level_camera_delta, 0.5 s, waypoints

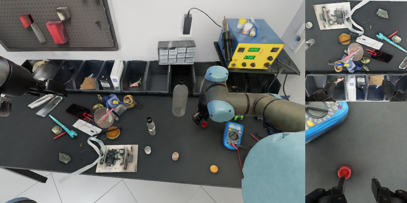R 209 687 425, 0 100 0, -85 0 -52, 50. L -337 345 329, 4 89 46, -100 0 9, 88. Camera 761, -5 77 63, 100 6 0

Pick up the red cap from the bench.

R529505513500484500501
